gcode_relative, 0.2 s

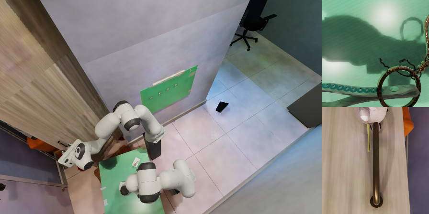R 652 -384 458, 44 -86 -27, 89 46 -1, 44. L 365 53 78, -15 -15 -98, 80 -60 -3, 41. Camera 210 282 1671, -26 -43 -86, -86 52 0

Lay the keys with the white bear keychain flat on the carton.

T2 G91 G1 X18.8 Y-10.0 Z-10.8 A0.0 B0.0 C0.0 S35.5
